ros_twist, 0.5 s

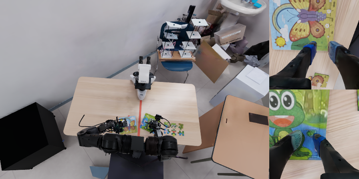R 217 -136 21, 20 -7 -98, -33 -95 0, 21. L 167 134 74, 9 -41 -91, -97 -23 1, 19. Camera -101 25 1319, 46 3 -89, 7 -100 1

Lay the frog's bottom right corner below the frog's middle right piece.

right_twist: {linear: {x: -0.002, y: -0.001, z: -0.010}, angular: {x: 0.00, y: 0.00, z: 0.00}}
right_gripper: {position: 0.021}
left_twist: {linear: {x: 0.000, y: 0.000, z: 0.000}, angular: {x: 0.00, y: 0.00, z: 0.00}}
left_gripper: {position: 0.020}
